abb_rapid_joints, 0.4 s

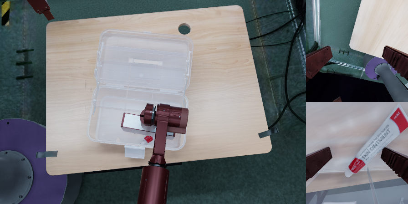R joints 32 81 -9 -63 83 75 2, 519 -137 19, -2 -1 -100, 80 -60 -1, 92. L joints 8 66 -62 -113 -47 129 -45, 383 400 147, 1 -1 -100, -2 -100 1, 92. Camera 474 -259 946, 11 23 -97, 90 -44 0
T_ROB_R: MoveAbsJ [32.3,81.4,-8.7,-62.7,83.1,75.5,2.3], vmax, fine, tool0;
T_ROB_R: g_MoveTo 92.0;
T_ROB_L: MoveAbsJ [7.6,66.2,-61.8,-113.2,-47.0,128.6,-44.9], vmax, fine, tool0;
T_ROB_L: g_MoveTo 92.0;

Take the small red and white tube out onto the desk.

T_ROB_R: MoveAbsJ [32.3,80.8,-8.7,-64.4,82.5,74.3,4.4], vmax, fine, tool0;
